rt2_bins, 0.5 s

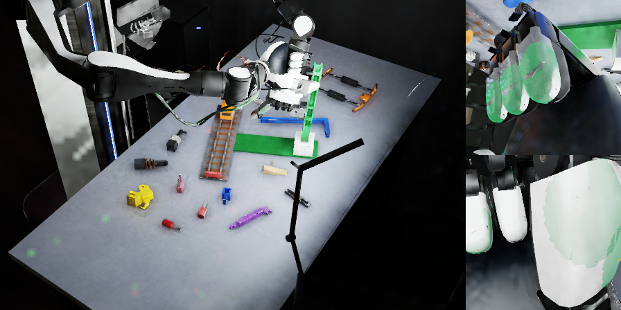R 560 143 235, 66 37 -65, 46 -89 -4, 16, tips 35 92 71, 35 51 76, 22 75 8, 38 73 -4, 53 71 -16. L 357 192 71, -84 -35 -41, 53 -66 -53, 95, tips 20 -133 80, 21 -12 85, 19 -74 16, 36 -73 4, 52 -73 -7. Camera 999 -866 1044, -40 59 -70, 83 56 0

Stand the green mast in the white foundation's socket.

0 131 130 128 123 134 127 234 128 128 128 128 128 128 128 128 128 128 128 128 128 128 128 128 128 128 128 128 128 0 128 128 128 128 128 128 128 128 128 128 128 128 128 128 128
